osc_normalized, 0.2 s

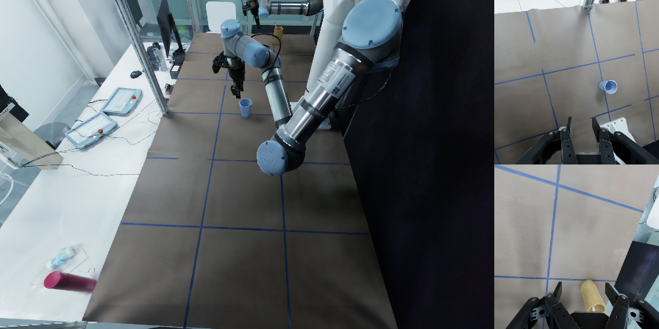R 353 -901 199, -23 -22 -95, 17 -97 18, 88. L 444 244 363, -5 -14 -99, -24 -96 15, 44. Camera 373 1119 1013, 2 -57 -82, -100 -3 -1

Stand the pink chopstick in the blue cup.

[-0.288, -0.135, 0.109, -0.078, 0.207, -0.017, -1.00, 0.000, 0.001, -0.002, 0.000, 0.000, 0.000, -0.02]
